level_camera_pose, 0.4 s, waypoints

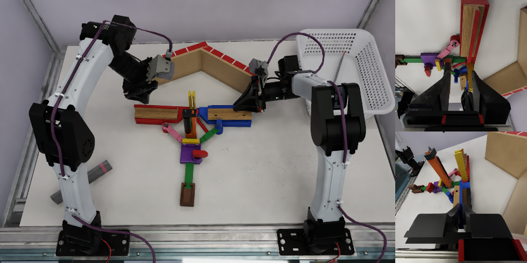R 94 852 579, -98 17 -2, 2 22 97, 8. L -169 756 559, 51 86 0, 4 -2 100, 38. Camera 929, -3 87 50, 100 3 0
R523713395402517498502522597008 L458689390551586500504498600038

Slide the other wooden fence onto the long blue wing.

R524713396402519499503518598000
